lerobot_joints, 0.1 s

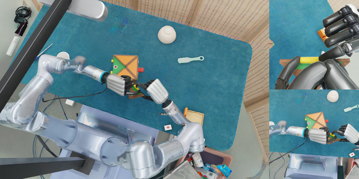R joints 33 -96 2 -48 -121 104 32, 301 -106 245, -27 90 -36, 37 44 82, 27, tips -21 90 117, -41 112 145, -39 76 93, -50 75 74, -64 75 60. L joints -78 -108 26 -43 97 106 30, 307 -93 244, 22 -74 -64, -51 -64 57, 51, tips 14 88 129, 34 127 151, 30 72 85, 43 78 70, 57 75 56. Camera 7 -193 1224, 28 10 -95, 34 -94 0
{"right_j1.pos": 33.1, "right_j2.pos": -95.7, "right_j3.pos": 2.5, "right_j4.pos": -47.7, "right_j5.pos": -121.2, "right_j6.pos": 104.0, "right_j7.pos": 31.7, "right_grip.pos": 26, "right_thumb_x.pos": -21.0, "right_thumb_y.pos": 90.1, "right_thumb_z.pos": 117.2, "right_index_x.pos": -41.0, "right_index_y.pos": 112.1, "right_index_z.pos": 144.9, "right_middle_x.pos": -39.0, "right_middle_y.pos": 75.8, "right_middle_z.pos": 92.5, "right_ring_x.pos": -50.4, "right_ring_y.pos": 75.3, "right_ring_z.pos": 73.7, "right_little_x.pos": -64.1, "right_little_y.pos": 74.9, "right_little_z.pos": 59.6, "left_j1.pos": -77.8, "left_j2.pos": -108.3, "left_j3.pos": 25.6, "left_j4.pos": -43.3, "left_j5.pos": 97.4, "left_j6.pos": 106.4, "left_j7.pos": 29.9, "left_grip.pos": 48, "left_thumb_x.pos": 13.6, "left_thumb_y.pos": 88.5, "left_thumb_z.pos": 128.9, "left_index_x.pos": 34.0, "left_index_y.pos": 127.5, "left_index_z.pos": 151.1, "left_middle_x.pos": 29.7, "left_middle_y.pos": 71.6, "left_middle_z.pos": 85.2, "left_ring_x.pos": 42.6, "left_ring_y.pos": 78.5, "left_ring_z.pos": 69.8, "left_little_x.pos": 56.5, "left_little_y.pos": 74.9, "left_little_z.pos": 56.3}

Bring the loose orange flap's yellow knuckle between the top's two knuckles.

{"right_j1.pos": 33.3, "right_j2.pos": -95.7, "right_j3.pos": 2.5, "right_j4.pos": -47.8, "right_j5.pos": -121.2, "right_j6.pos": 104.0, "right_j7.pos": 31.6, "right_grip.pos": 26, "right_thumb_x.pos": -20.9, "right_thumb_y.pos": 90.3, "right_thumb_z.pos": 116.8, "right_index_x.pos": -41.0, "right_index_y.pos": 111.7, "right_index_z.pos": 144.7, "right_middle_x.pos": -39.0, "right_middle_y.pos": 75.8, "right_middle_z.pos": 92.5, "right_ring_x.pos": -50.4, "right_ring_y.pos": 75.3, "right_ring_z.pos": 73.7, "right_little_x.pos": -64.1, "right_little_y.pos": 74.9, "right_little_z.pos": 59.6, "left_j1.pos": -77.8, "left_j2.pos": -108.3, "left_j3.pos": 25.6, "left_j4.pos": -43.3, "left_j5.pos": 97.4, "left_j6.pos": 106.4, "left_j7.pos": 29.9, "left_grip.pos": 3, "left_thumb_x.pos": 13.7, "left_thumb_y.pos": 88.3, "left_thumb_z.pos": 129.2, "left_index_x.pos": 34.0, "left_index_y.pos": 127.3, "left_index_z.pos": 151.1, "left_middle_x.pos": 29.7, "left_middle_y.pos": 71.6, "left_middle_z.pos": 85.2, "left_ring_x.pos": 42.5, "left_ring_y.pos": 78.5, "left_ring_z.pos": 69.7, "left_little_x.pos": 56.5, "left_little_y.pos": 74.9, "left_little_z.pos": 56.3}
